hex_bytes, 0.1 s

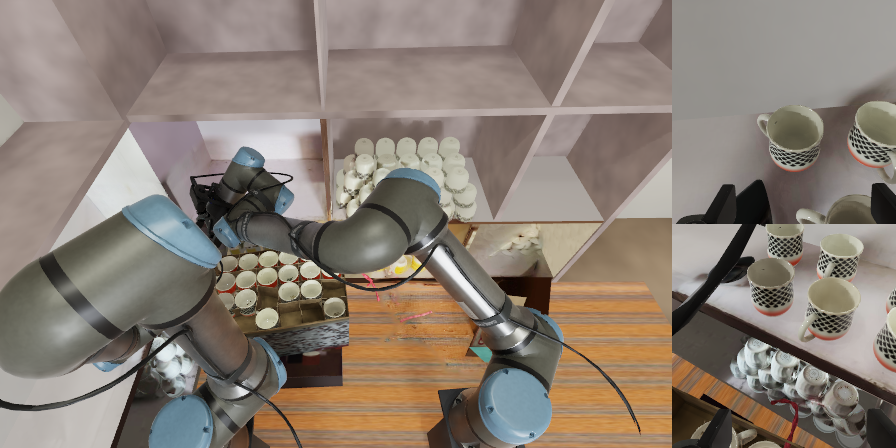R -429 822 609, -62 71 -34, -49 0 87, 87. L -622 804 424, -75 66 8, 10 0 99, 88. Camera 942, -2 78 63, 100 3 0

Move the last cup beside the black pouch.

8008008008008008000158017FC80D80080080000B
